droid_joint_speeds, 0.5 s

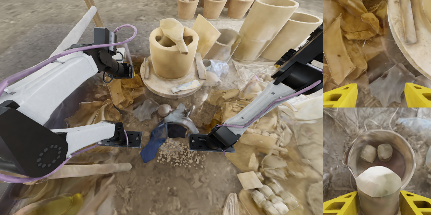R joints -46 129 120 -54 0 0, 379 -619 318, 32 -32 -89, -72 -70 -1, 41. L joints -5 65 51 -42 -5 -7, 293 212 350, 57 3 -82, 6 -100 1, 50. Camera -97 -8 737, 46 5 -89, 5 -100 -3

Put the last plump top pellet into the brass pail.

[0.00, 0.64, 0.83, -0.40, -0.01, -0.03, 0.58, 0.00, 0.00, 0.00, 0.00, 0.00, 0.00, 0.47]
